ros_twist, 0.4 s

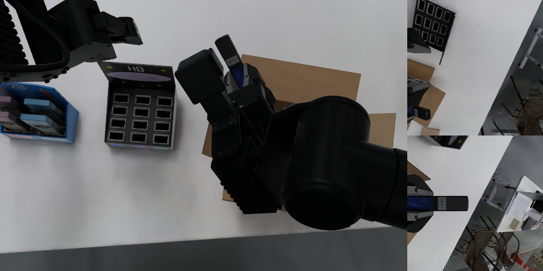R 555 -33 229, 79 -5 -61, 28 -86 43, 22. L 585 141 292, 34 -41 -85, 20 -85 49, 42. Camera 326 28 803, 24 -1 -97, 0 -100 0

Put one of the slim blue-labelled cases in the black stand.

right_twist: {linear: {x: 0.029, y: 0.050, z: 0.021}, angular: {x: -0.14, y: -0.25, z: 0.21}}
right_gripper: {position: 0.009}
left_twist: {linear: {x: 0.029, y: -0.084, z: 0.026}, angular: {x: -0.18, y: 0.18, z: 0.06}}
left_gripper: {position: 0.042}
